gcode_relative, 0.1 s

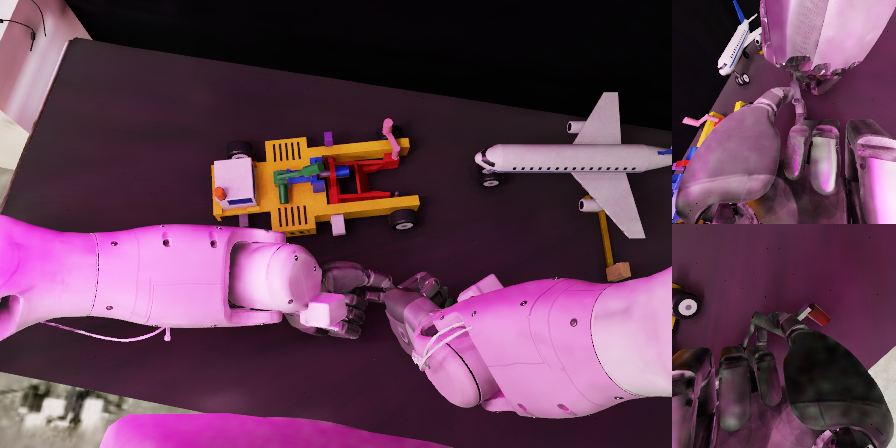R 356 -136 50, 57 -40 -72, -14 -91 39, 12, tips -43 -86 195, -42 -106 195, -26 -78 97, -6 -81 91, 13 -87 80. L 358 -62 69, 13 -98 -13, -40 7 -91, 9, tips -45 89 189, -46 106 189, -28 80 95, -8 83 91, 11 89 80. Camera 220 2 802, 30 5 -95, 16 -99 0

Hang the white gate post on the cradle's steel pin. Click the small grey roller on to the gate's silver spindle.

T1 G91 G1 X0.0 Y0.0 Z0.0 A0.0 B0.0 C0.0 S0.0
T2 G91 G1 X0.4 Y-1.2 Z-0.3 A0.0 B0.0 C0.0 S0.0
